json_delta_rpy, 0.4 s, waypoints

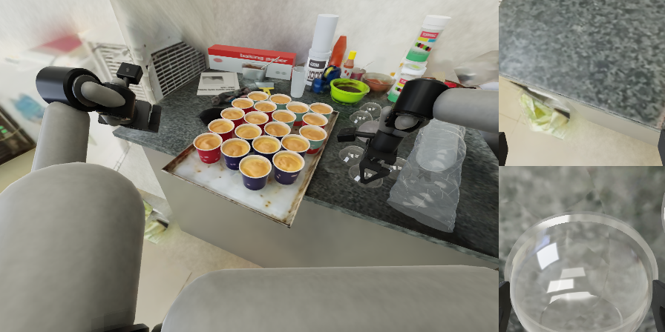R 447 -287 44, -1 2 -100, 84 -54 -2, 80. L 546 342 151, 73 12 -67, -2 -98 -20, 89. Base. Camera 63 58 446, 71 -2 -70, -2 -100 1

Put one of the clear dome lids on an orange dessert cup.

{"right": {"position": {"x": 1.8, "y": 25.5, "z": 79.0}, "rotation": {"roll": -1.0, "pitch": -0.3, "yaw": -0.5}, "grip": 0.87}, "left": {"position": {"x": 0.1, "y": 0.1, "z": 0.2}, "rotation": {"roll": 0.2, "pitch": -0.5, "yaw": 0.1}}, "base": {"forward": -0.4, "left": 0.1, "turn_left": 0.0}}
